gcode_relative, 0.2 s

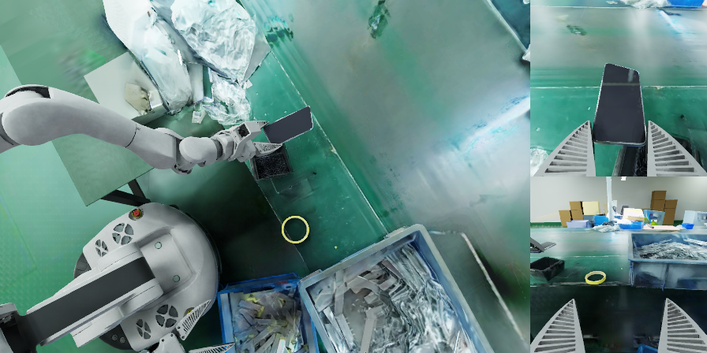R 339 -260 170, 93 0 -38, -1 -100 -1, 119. L 746 138 116, 71 -3 -70, -3 -100 1, 73. Camera 570 -110 1247, 8 13 -99, 86 -51 1

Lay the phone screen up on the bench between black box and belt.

T2 G91 G1 X10.3 Y-26.6 Z0.0 A-0.1 B0.9 C-3.9 S32.5
